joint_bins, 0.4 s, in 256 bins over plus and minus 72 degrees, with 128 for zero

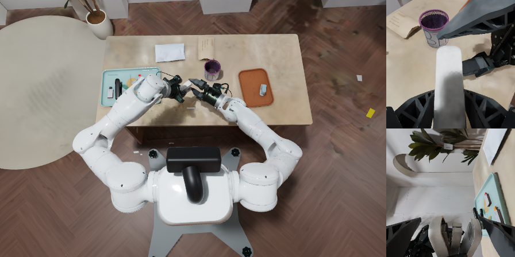R joints -58 -50 30 -83 135 19 18, 503 15 172, 55 83 1, -1 2 -100, 78. L joints 41 -45 -34 -102 -52 59 -14, 480 53 162, 36 -50 -79, -80 -60 1, 29. Camera -39 -3 1189, 30 0 -95, -1 -100 -1

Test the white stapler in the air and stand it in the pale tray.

128 127 128 129 128 128 129 218 126 129 130 128 126 127 129 56
